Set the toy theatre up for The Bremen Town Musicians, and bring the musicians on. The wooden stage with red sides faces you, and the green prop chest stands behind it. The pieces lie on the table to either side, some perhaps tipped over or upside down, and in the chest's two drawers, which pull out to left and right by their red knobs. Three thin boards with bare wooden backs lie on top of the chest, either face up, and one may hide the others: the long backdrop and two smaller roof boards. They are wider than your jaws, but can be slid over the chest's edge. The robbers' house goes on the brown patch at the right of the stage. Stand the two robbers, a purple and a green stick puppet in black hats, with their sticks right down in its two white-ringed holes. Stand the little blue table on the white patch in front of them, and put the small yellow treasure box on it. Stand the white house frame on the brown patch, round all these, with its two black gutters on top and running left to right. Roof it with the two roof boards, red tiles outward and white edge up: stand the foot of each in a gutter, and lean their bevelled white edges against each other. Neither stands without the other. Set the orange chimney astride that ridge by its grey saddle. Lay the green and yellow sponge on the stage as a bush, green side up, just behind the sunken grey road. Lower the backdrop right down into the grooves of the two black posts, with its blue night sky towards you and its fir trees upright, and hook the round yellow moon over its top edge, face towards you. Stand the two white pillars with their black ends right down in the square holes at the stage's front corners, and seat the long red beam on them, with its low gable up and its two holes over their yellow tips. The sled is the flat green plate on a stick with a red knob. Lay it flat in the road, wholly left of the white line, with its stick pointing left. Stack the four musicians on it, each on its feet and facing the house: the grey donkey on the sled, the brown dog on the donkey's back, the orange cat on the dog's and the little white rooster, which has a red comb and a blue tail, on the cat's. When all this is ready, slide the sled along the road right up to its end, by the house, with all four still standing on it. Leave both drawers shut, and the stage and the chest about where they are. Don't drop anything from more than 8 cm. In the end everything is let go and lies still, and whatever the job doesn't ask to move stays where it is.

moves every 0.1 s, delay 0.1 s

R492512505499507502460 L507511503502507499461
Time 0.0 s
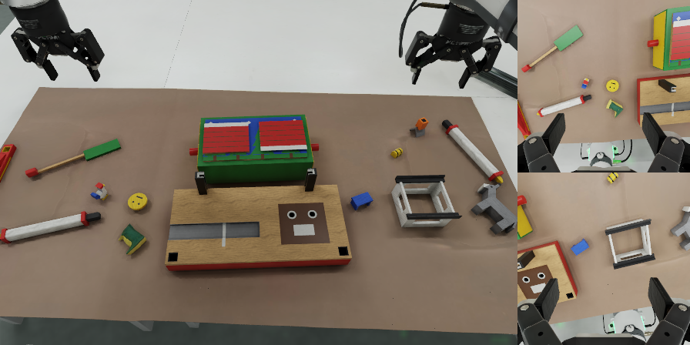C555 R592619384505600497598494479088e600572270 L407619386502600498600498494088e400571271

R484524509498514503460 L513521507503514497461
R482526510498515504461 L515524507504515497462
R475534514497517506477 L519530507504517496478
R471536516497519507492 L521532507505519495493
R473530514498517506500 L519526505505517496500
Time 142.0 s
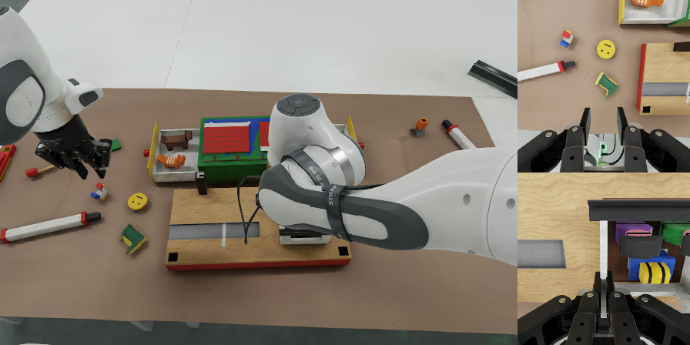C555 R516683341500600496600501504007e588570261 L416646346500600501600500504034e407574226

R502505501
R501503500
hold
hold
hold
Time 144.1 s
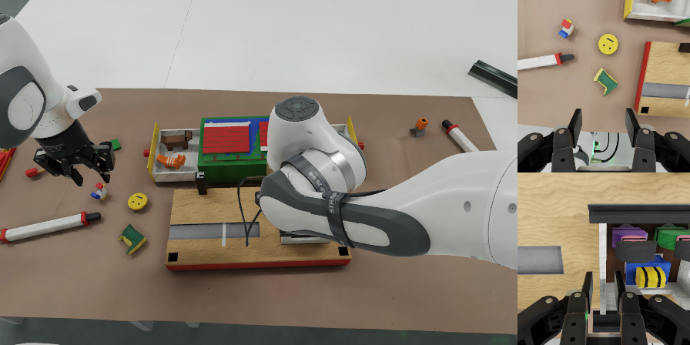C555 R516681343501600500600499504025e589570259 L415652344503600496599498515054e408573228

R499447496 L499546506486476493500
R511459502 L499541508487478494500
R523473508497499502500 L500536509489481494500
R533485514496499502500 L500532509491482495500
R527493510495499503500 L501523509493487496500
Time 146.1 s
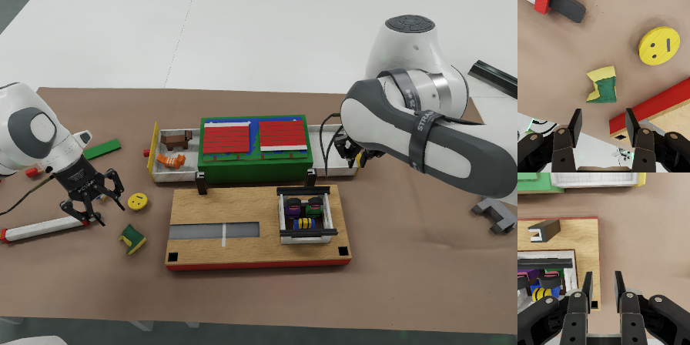C555 R559659365502600502600498502025e595569253 L412688343535589471568497573054e402570258

R526493515497498501500 L507535500494491498500
R527494517497497501500 L505525502496494499500
R528495519497497501500 L504514505497496500500
R533495523497497501500 L503508506498496500500
R526497520497497501500 L503505506498497501500
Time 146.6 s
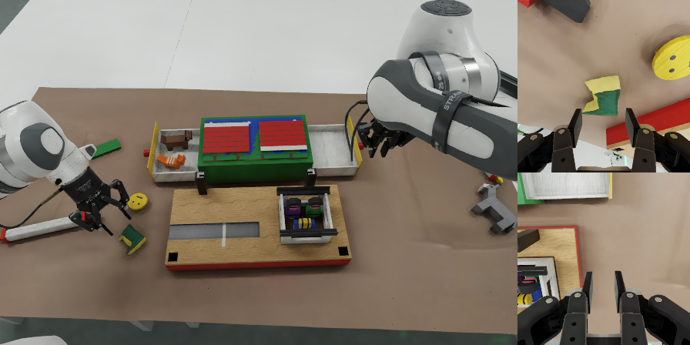C555 R572656371501600502600499502025e597569254 L414697341539587470563499577054e400570264

R528498522497497500500 L503505506498497501500
R529498523497497500500 L502505506
R533496525497497500500 L503505505
R526497521497497501500 L503503505
R528497522496497501500 L503502504
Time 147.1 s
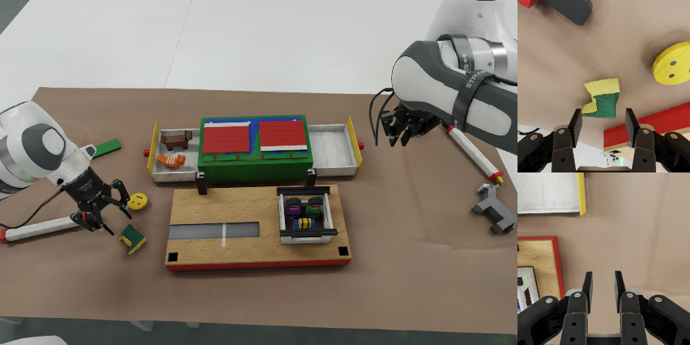C555 R585653378501600503600499502025e598569258 L414698342539587470561500579054e400570265

R530497523496497500500 L502500503
R535496526497497500500
R527498522497498500500
R529498523497498501500 L499498498
R530497524497497501500 L499498498
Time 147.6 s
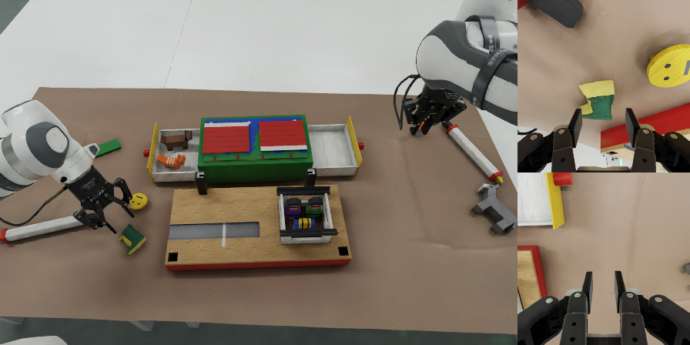C555 R597651384501600502600499502025e600570264 L415698343539587469561500579054e399571267

R535496526497497501500 L499499498
R527497522497497501500 L499499498
R529498523497497500500 L499499498
R530498525497497500500 L499499498
R532497526497497500500 L499499498
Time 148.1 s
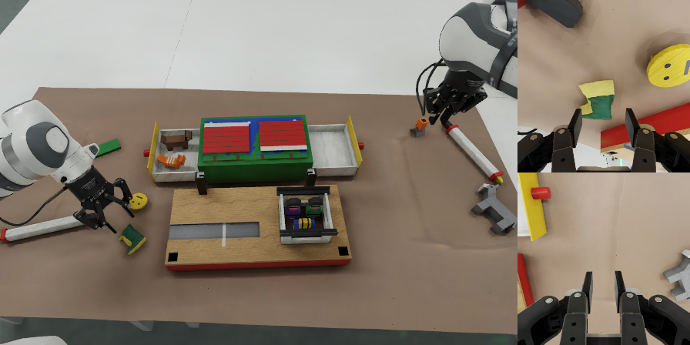C555 R610649391501600502600499502025e603572270 L415698343539587469561500579054e399571267

R527498523497497501500 L499499498
R525499521497497501500 L499499498
R521500519497497501500 L499499498
R518500517497497501500 L499499498
R515500516497497501500 L499499498
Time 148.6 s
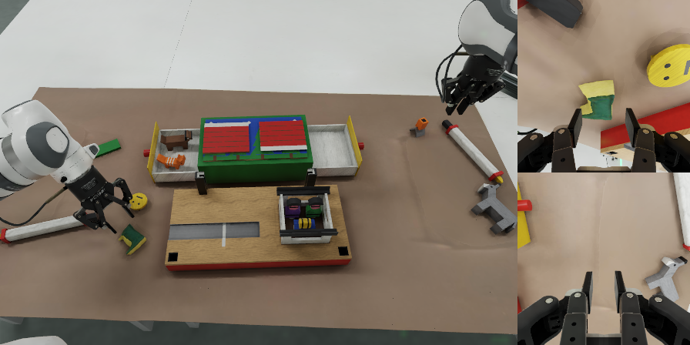C555 R621647397501600502600499502025e605574277 L415698343539587469561500579054e399571267

R512500514497497501500 L499499498
R509501512497497501500 L499499498
R508502510497497501500 L499499498
R507502509498497501500 L499499498
R507502509498497501500 L500499497
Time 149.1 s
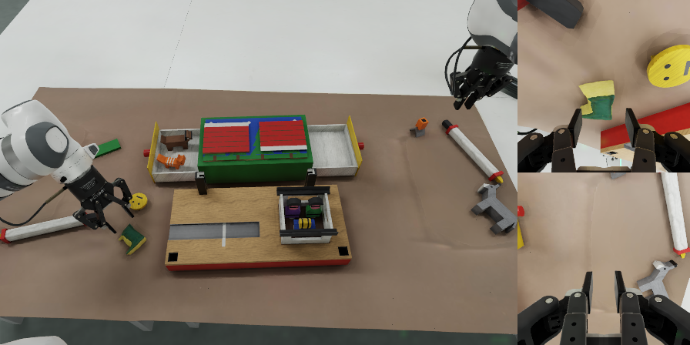C555 R626646400501600502600499502025e607576281 L415698343539587469561500579054e399571267

R507502509498497501500 L500499497
R505502507497497501500 L500499497
R503503506497497501500
R500504505497497501500
R499504504497497501500
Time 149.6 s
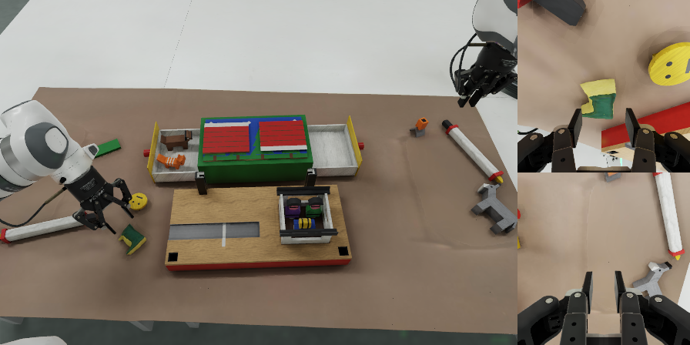C555 R628645401501600502600499502025e608577282 L415698343539587469561500579054e400570266

R499504504498497501500
R499504503498497501500
R499504504
R499503503
R499501502
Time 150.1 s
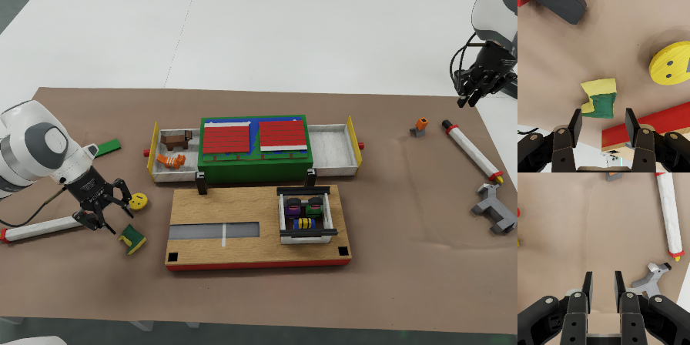C555 R628646402501600500600499505025e608577284 L415698342539587469561500579054e400570266

hold
R498499500
R498498499
R498499499
R498499498
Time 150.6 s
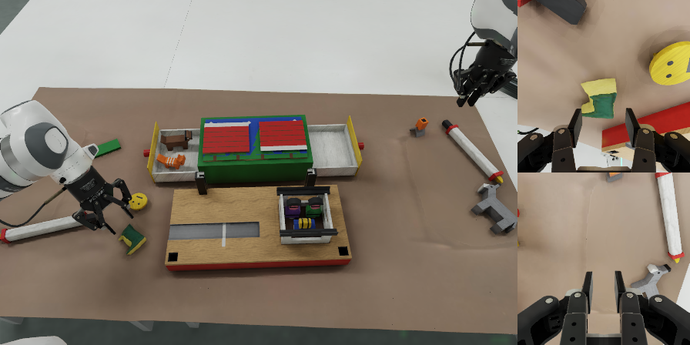C555 R628646403501600500600499505025e608578285 L415698342539587469561501579054e400570266

R498500498
R498500498
R498500498
R498500498
R499500498
R499500498
R499500498 L503507499
R499500498 L506513497
R499500498 L508517495
R499500498 L507516497
R499500498 L508517500
R499500498 L508516502
L509516503
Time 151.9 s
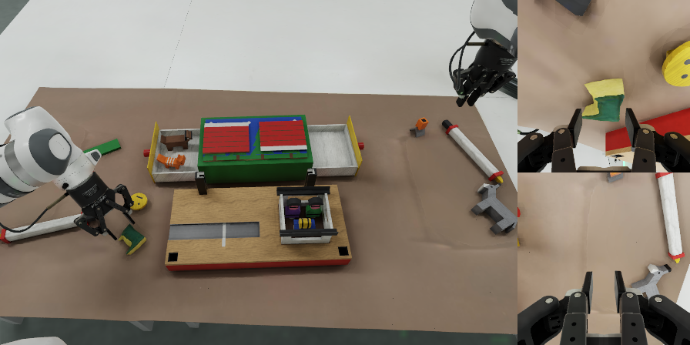C555 R628646403501600500600499505025e608578285 L416700339538587468562502579054e400570266

L510517504
L510517504
L511517504502498498500
L510515505502498498500
L509512505502498498500
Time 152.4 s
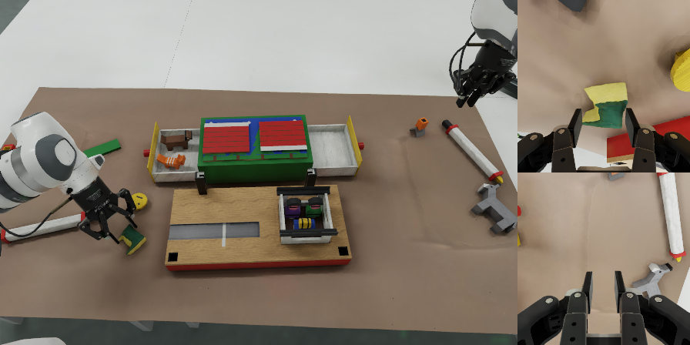C555 R628646402500600500600500505025e608578284 L416704338537587468562503578054e400571267

L508509506502499498500
L508508507502499498500
L508508507502499498500
L508508507502499498500
L507507506
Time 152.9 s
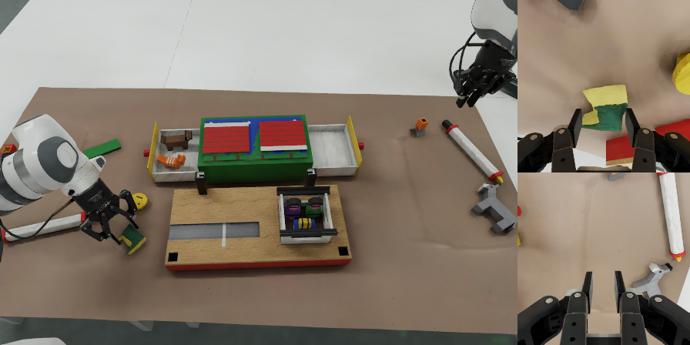C555 R628646402500600500600500505025e608578284 L417705338538587468562502579054e400571267

L505505504
L502503502
hold
L500498501
L499498501
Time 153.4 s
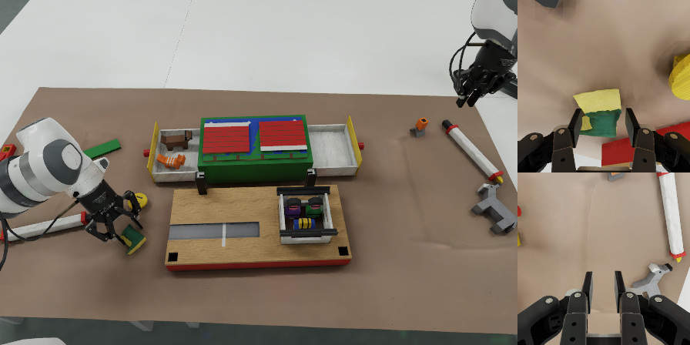C555 R628646402500600500600500505025e608578284 L419707339539587469561500579054e399571269

L499497501
L499497501
L499497501
L499498501
L499498501
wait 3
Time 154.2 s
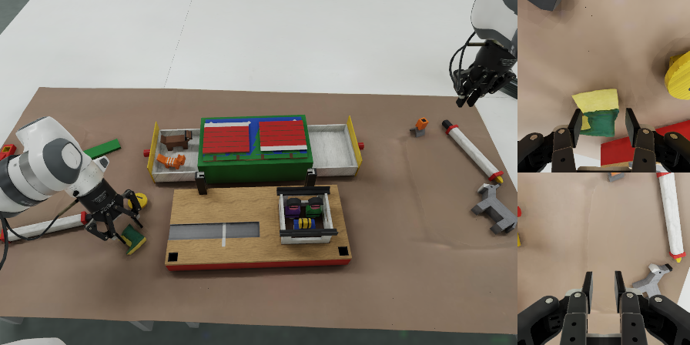C555 R628646402500600500600500505025e608578284 L419707340539587470561500579054e399571269

L499499499500500500460
L499499499500500500460
L499499499500500500460
L499499499500500500464
L499499499500500500474
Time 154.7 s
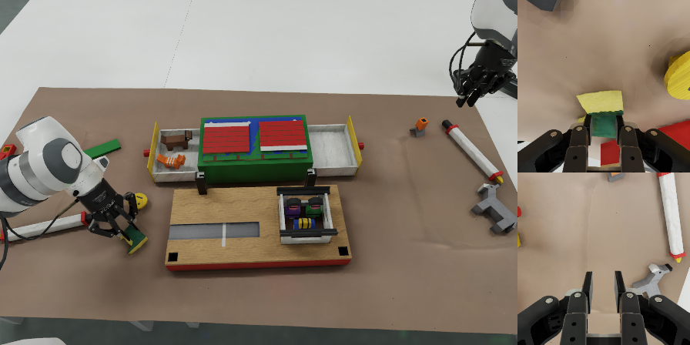C555 R628646402500600500600500505025e608578284 L419707340539587470561500579027e400571269

L500499498500500500474
L500499498500500500474
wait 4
L502483499500499500490
L503468499
L515450504500493500490
L525438509500487501490
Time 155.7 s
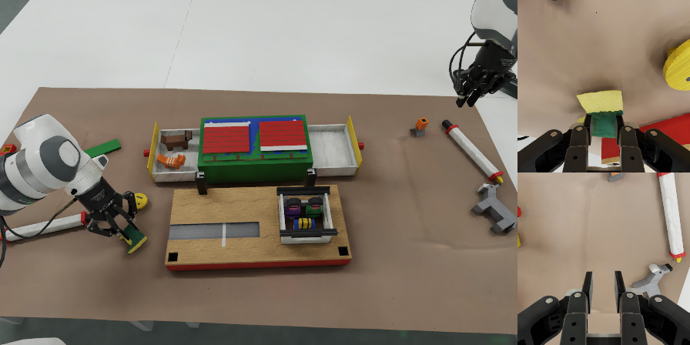C555 R628646402500600500600500505025e608578284 L419703340540586469561500579027e400571266

L536434512500483501490
L543434513500482502490
L552443514500481502490
L558452515499480502490
L558470515499481502490
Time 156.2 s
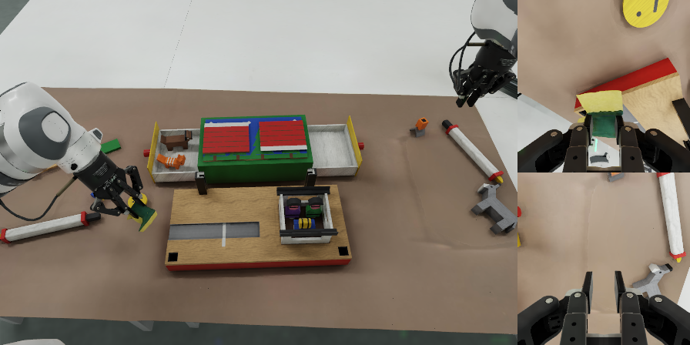C555 R628646402500600500600500505025e608578284 L433679344546586479545498589027e405570251

L555485515498483501490
L552496517499485501490
L536502515499489501490
L536504516499489501490
L540504518499488501490
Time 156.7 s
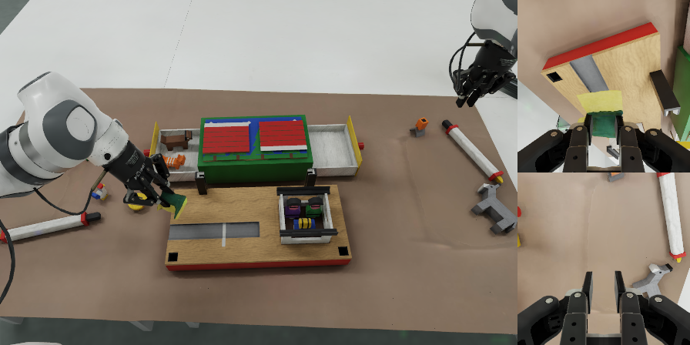C555 R628646402500600500600500505025e608578285 L451673347548587486529499596027e408570245

L547505521499487500490
L540505518499490500490
L542511519499490500490
L543515521498488499490
L549520522498486499490
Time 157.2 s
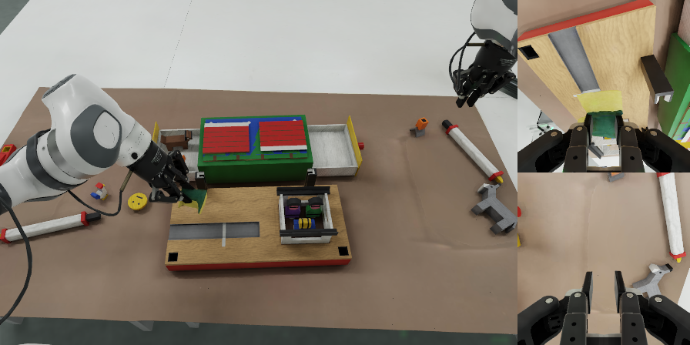C555 R628646402500600500600500505025e608578285 L463673350548587493518498598027e409570246

L541517518497490499490
L541521518497490499490
L539522518498490498490
L539524519498489498490
L538524516498490498490
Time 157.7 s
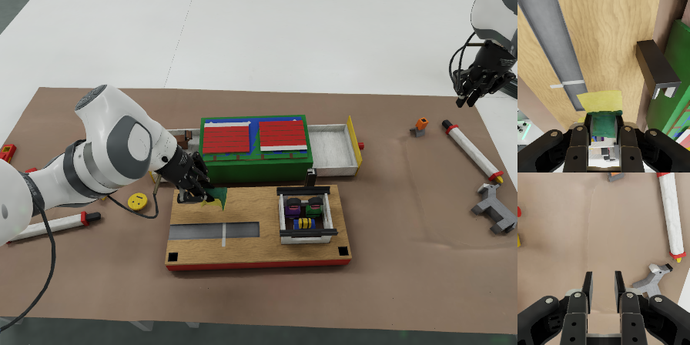C555 R628646402500600500600500505025e608578285 L474678354548588499506498600026e410570252

L531518513498493498490
L525517511498495498490
L520517510498495498490
L517517510498496498490
L517517508498496498490
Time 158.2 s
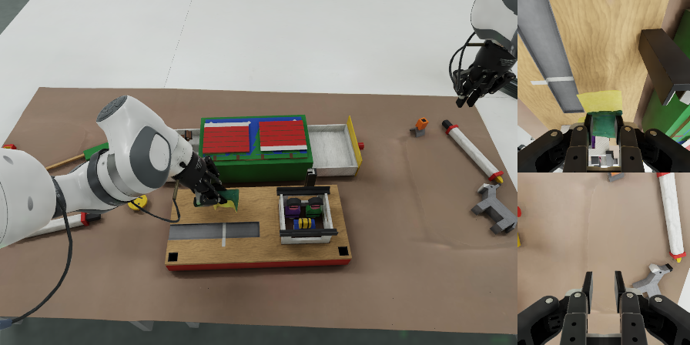C555 R628646402500600500600500505025e608578285 L480684356548588501500498600026e410570258

L517516508498496498490
L517515507499496498490
L517515507499497498490
L517515506499497498490
L516513506499497498490
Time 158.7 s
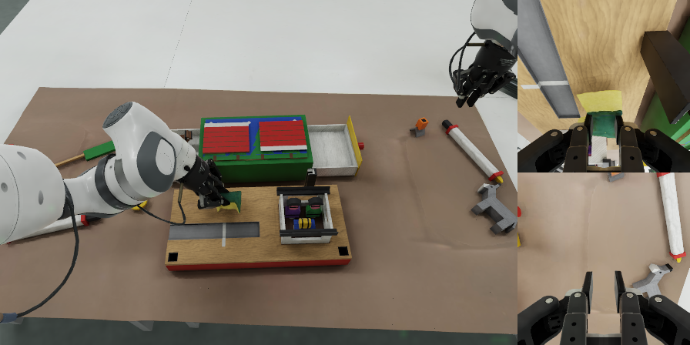C555 R628646402500600500600500505025e608578285 L482687357549587502498499600026e410571262

L514510506499497498490
L513508505
L513506505
L512505505
L512505505
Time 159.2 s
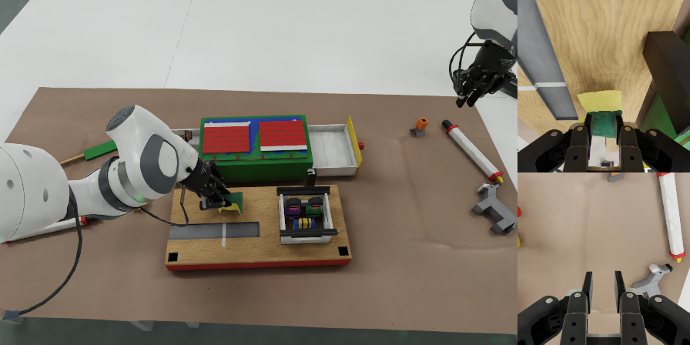C555 R628646402500600500600500505025e608578285 L482689357549587502497499600026e410571264

L512505504
L509504504
L505503503
L502501502
hold
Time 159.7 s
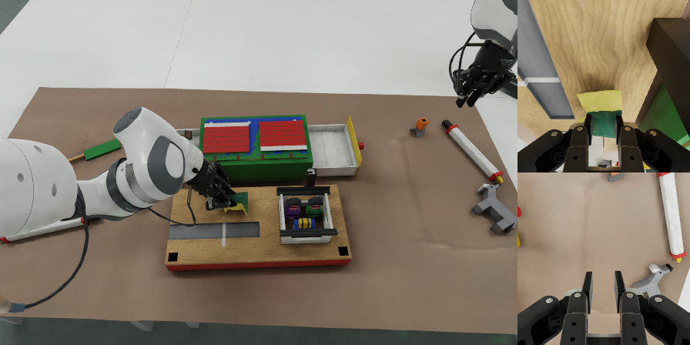C555 R628646402500600500600500505025e608578285 L486691358550586502496500600026e410572267

L498498500
L498498499
L497498499
L497498499
L497498499
L497498499
L497498499
L497498499
L496501498500500499490
L495503498500500496490
L494504498500500496490
L494508497
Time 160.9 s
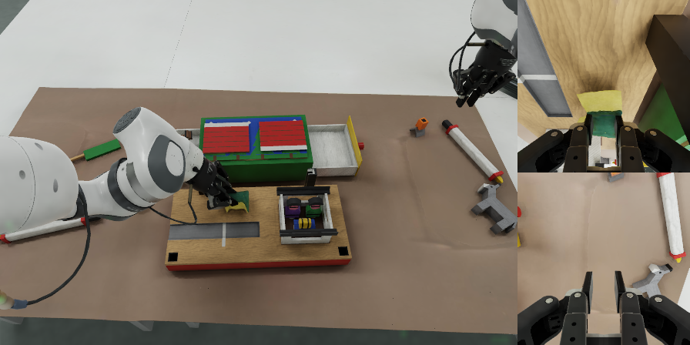C555 R628646402500600500600500505025e608578285 L486691359552585503494501600026e410572268

L495510497
L497512497
L497510498
L498509499
L499508499
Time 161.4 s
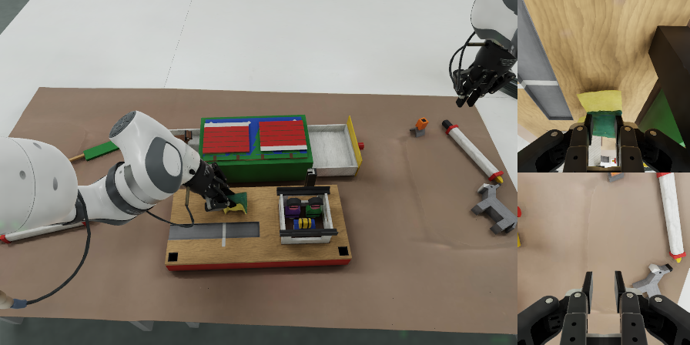C555 R628646402500600500600500505025e608578285 L485692358553585503494501600026e410572268

L499507500
L499507500
L499507500
L499507500
L500506500
L501504501
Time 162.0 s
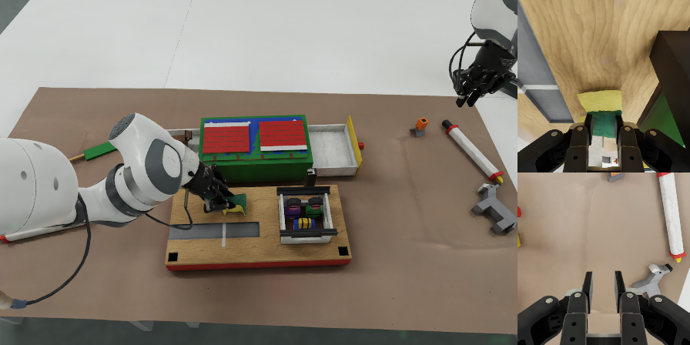C555 R628646402500600500600500505025e608578285 L484693358553585503495500600026e410572268

L501502501
hold
L501499501
L501498502
L501498502
L501498502
L501498501
hold
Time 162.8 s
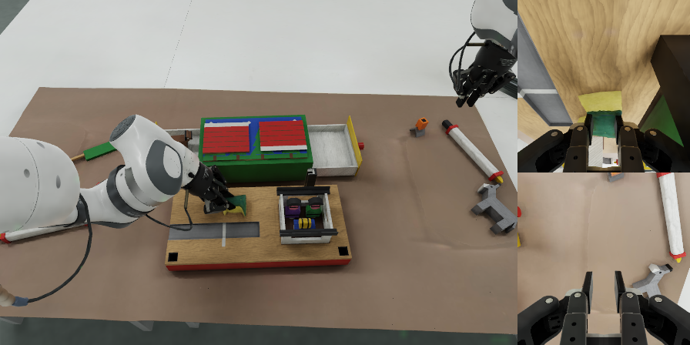C555 R628646402500600500600500505025e608578285 L484694358553585502495500600026e410572270

hold
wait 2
L500500500500500500514
L500500500500500500512
L500500500500500500512
L500500500500500500505
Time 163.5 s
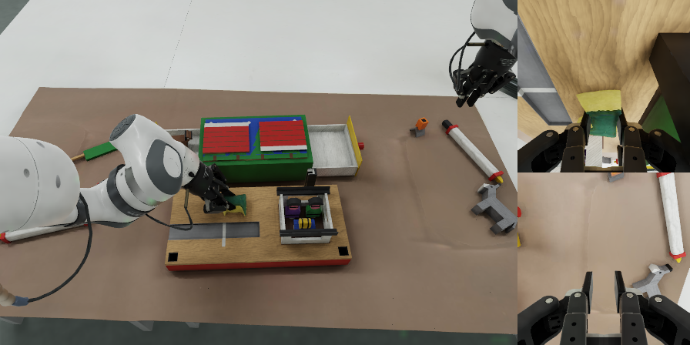C555 R628646403500600500600500505025e608578285 L485694358553584502495500600036e410572270

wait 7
L496494499
L492488499
L482474498
L474460495
L475462494
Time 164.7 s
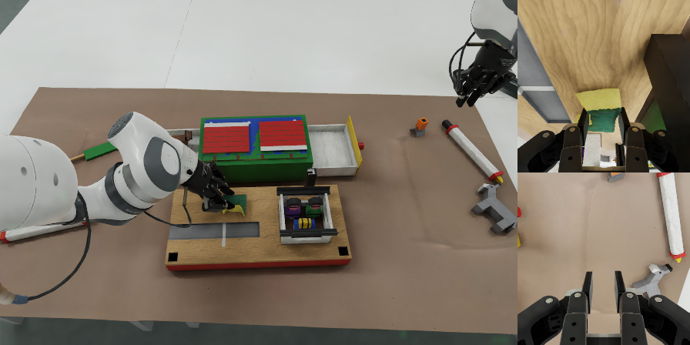C555 R628646403500600500600500505025e608578285 L483692359554584502495501600038e409572269

L480471492
L487484489501501503500
L491495487500501504500
L491500487499501504500
L491501488499501503500
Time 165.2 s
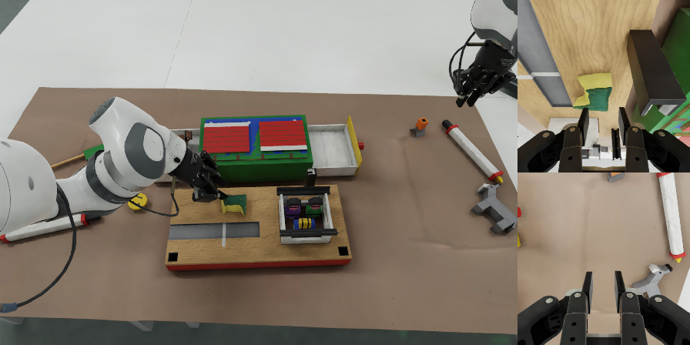C555 R628646403500600500600500505025e608578285 L480683360556583503495500600038e409571262

L492499490500500503500
L493497493
L495497496
L497497498
hold
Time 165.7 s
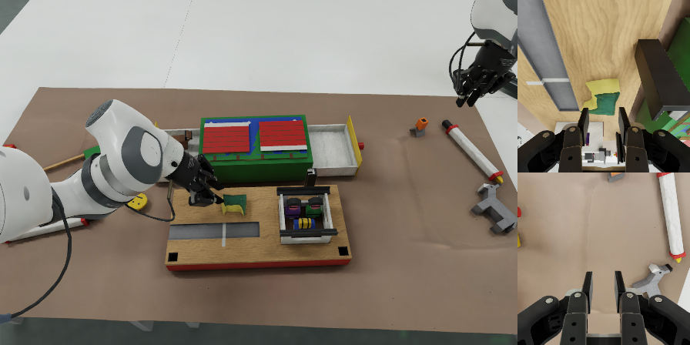C555 R628646403500600500600500505025e608578285 L478684357554584503495500600038e409570259

hold
L502502502
L502502502
L502502502
L502502502
L502502502
L502502502
L502502502
R495504501500495500519 L499487504499500502507
R489508502500490500519 L497473505499500503507
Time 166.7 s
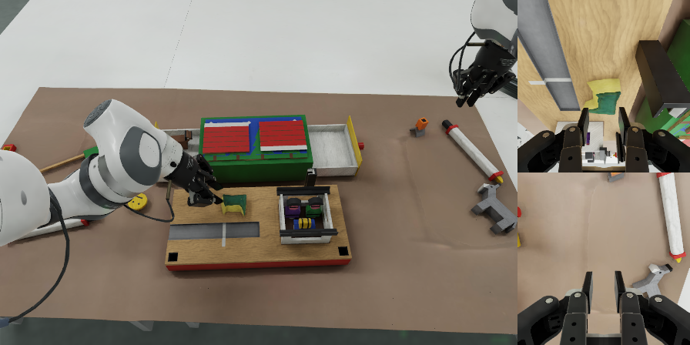C555 R628646403500600500600500505025e608578285 L477683357553585503495499600038e409570257

R485512503500485500519 L495458507499500504506
R483514503500482500506 L483458514500500506500
R483516503500481499500 L472463519501500508500
R484516504501480499500 L463472522501500509500
R489512503502485499500 L472481516501500506500
